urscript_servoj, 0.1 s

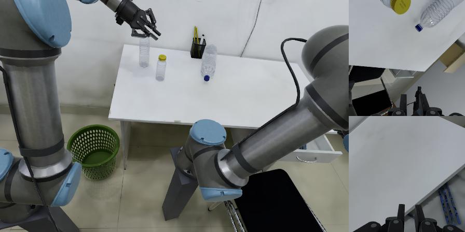R joints -187 -114 -107 -38 135 -34, -17 -914 858, 68 -25 -69, -67 -59 -45, 16. L joints -109 -111 -84 -88 32 -34, 455 -229 1023, -35 -77 -53, 52 -63 57, 18. Camera -332 0 1478, 58 -29 -76, -28 -95 15
servoj([-3.2612, -1.9829, -1.8618, -0.6620, 2.3492, -0.5942]) # right
rq_move(209) # right
servoj([-1.8942, -1.9434, -1.4591, -1.5306, 0.5646, -0.5910]) # left
rq_move(201) # left

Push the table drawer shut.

servoj([-3.2970, -2.0888, -1.8561, -0.6168, 2.5103, -0.5272]) # right
rq_move(204) # left
